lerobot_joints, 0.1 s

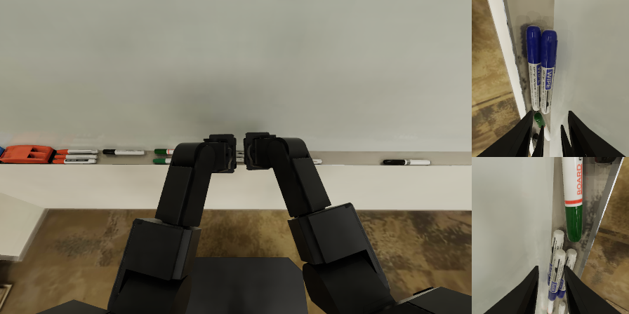R joints -15 -7 16 -85 -117 -65 -27, 559 -19 63, 51 17 -84, -85 -3 -53, 28. L joints 11 6 -12 93 115 69 23, 543 48 79, 54 -18 -82, 84 1 54, 39. Torso joints 0. Base. Camera 218 26 622, 50 0 -87, 0 -100 0
{"right_j1.pos": -14.6, "right_j2.pos": -7.1, "right_j3.pos": 15.7, "right_j4.pos": -84.5, "right_j5.pos": -117.2, "right_j6.pos": -64.8, "right_j7.pos": -26.5, "right_grip.pos": 28, "left_j1.pos": 10.8, "left_j2.pos": 6.3, "left_j3.pos": -11.5, "left_j4.pos": 93.0, "left_j5.pos": 115.0, "left_j6.pos": 68.7, "left_j7.pos": 23.5, "left_grip.pos": 39, "t1.pos": 0.0, "forward.pos": 0.0, "left.pos": 0.0, "turn_left.pos": 0.0}

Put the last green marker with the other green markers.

{"right_j1.pos": -14.0, "right_j2.pos": -4.3, "right_j3.pos": 15.1, "right_j4.pos": -86.5, "right_j5.pos": -118.2, "right_j6.pos": -65.7, "right_j7.pos": -24.4, "right_grip.pos": 29, "left_j1.pos": 11.0, "left_j2.pos": 6.3, "left_j3.pos": -11.6, "left_j4.pos": 92.7, "left_j5.pos": 114.6, "left_j6.pos": 68.7, "left_j7.pos": 23.5, "left_grip.pos": 38, "t1.pos": 0.0, "forward.pos": 0.0, "left.pos": 0.0, "turn_left.pos": 0.0}
